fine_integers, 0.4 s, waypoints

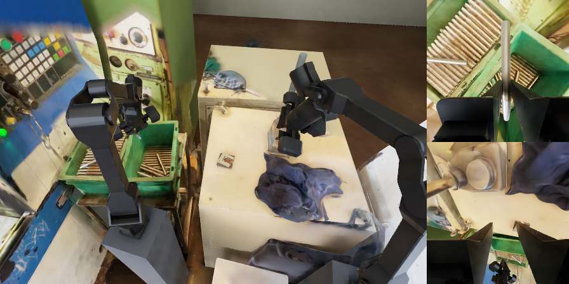R 345 -33 154, 25 35 -90, -95 -8 -30, 34. L 319 482 20, 15 30 -94, 83 -55 -4, 10. Camera -181 17 688, 62 19 -77, 29 -96 0
34491,-3291,15441,-20256,17763,589,3438,31872,48153,1979,-25741,-13693,-4080,952

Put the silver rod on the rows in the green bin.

34452,-3230,15427,-20379,17723,651,3406,30615,59263,-2021,-19160,-21155,-3494,0
